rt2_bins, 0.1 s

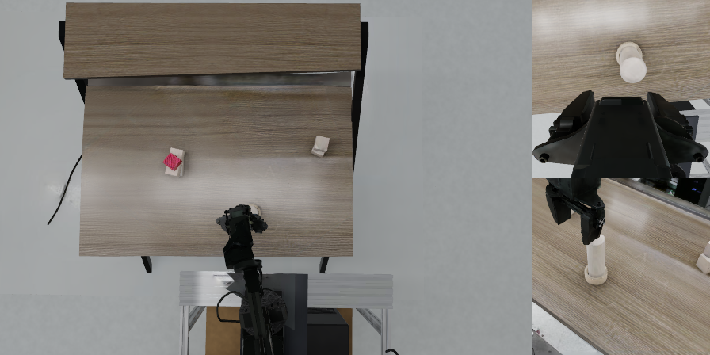R 193 44 128, 1 0 -100, -10 -99 0, 55. Camera 214 -6 1150, 7 0 -100, 1 -100 0

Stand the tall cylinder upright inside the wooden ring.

0 126 129 129 128 128 128 0
